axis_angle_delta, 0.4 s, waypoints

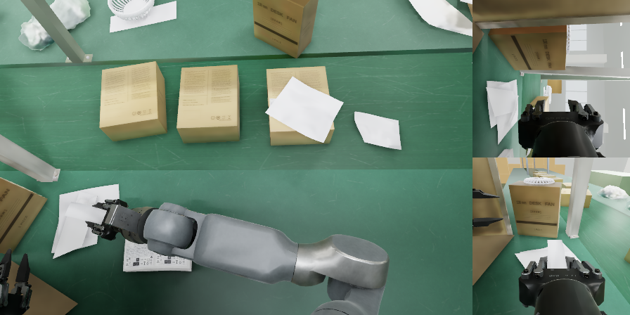R 322 237 107, 22 85 -49, 97 -24 1, 37. L 210 346 181, 98 17 -10, 10 2 99, 49. Camera 152 -200 872, 39 9 -92, 3 -100 -9

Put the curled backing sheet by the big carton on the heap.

right position: -0.7 3.9 -6.4; rotation: -0.40 0.22 0.89 5.0; gripper: 2.7
left position: 0.0 0.0 0.0; rotation: 0.02 0.89 0.46 0.1; gripper: 5.0
